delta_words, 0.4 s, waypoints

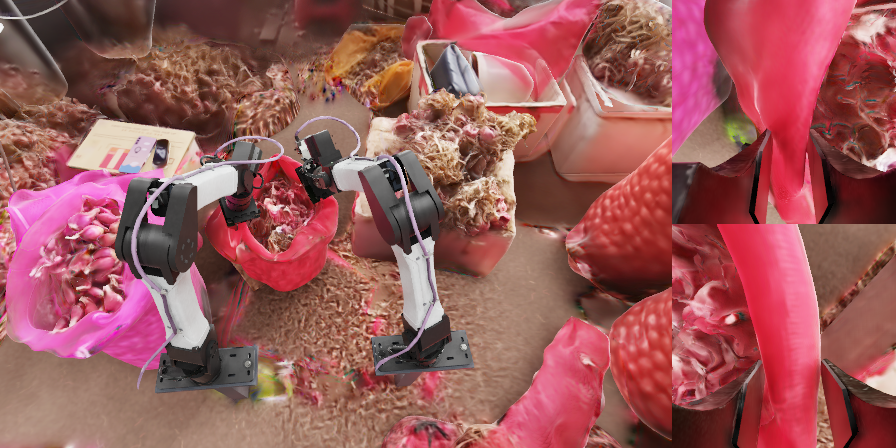R -52 850 628, -29 78 55, 85 -5 53, 46. L -256 844 521, -29 92 28, 89 15 43, 28. Camera 1190, -1 85 52, 100 1 0

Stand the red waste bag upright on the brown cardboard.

R left 45 down 16 away 67 tipnear 5 cw 6 tipright 1 close 43 L left 60 down 27 away 85 tipnear 5 cw 6 tipright 1 close 28
